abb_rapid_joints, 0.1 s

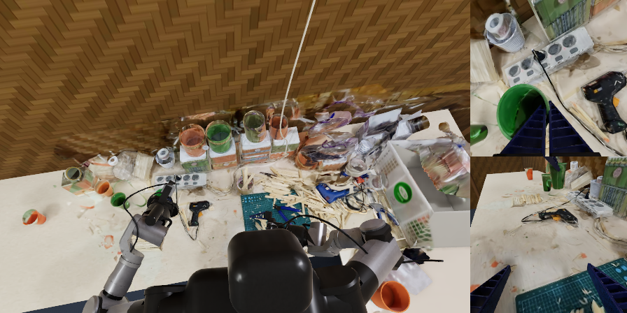R joints -44 -57 99 -93 134 34 86, 263 -33 69, 28 92 -26, 96 -29 0, 103. L joints -1 49 -6 -125 32 66 87, 407 293 141, 63 -10 -77, -42 -88 -23, 6. Camera 53 30 1275, 42 -3 -91, -9 -100 -1
T_ROB_R: MoveAbsJ [-43.8,-57.5,99.0,-93.3,134.2,34.3,85.9], vmax, fine, tool0;
T_ROB_R: g_MoveTo 102.8;
T_ROB_L: MoveAbsJ [-1.5,49.4,-5.6,-125.2,32.1,66.4,86.6], vmax, fine, tool0;
T_ROB_L: g_MoveTo 6.0;

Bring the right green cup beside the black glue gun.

T_ROB_R: g_MoveTo 103.1;
T_ROB_L: MoveAbsJ [-0.5,49.4,-7.4,-128.6,31.7,66.7,87.4], vmax, fine, tool0;
T_ROB_L: g_MoveTo 0.0;
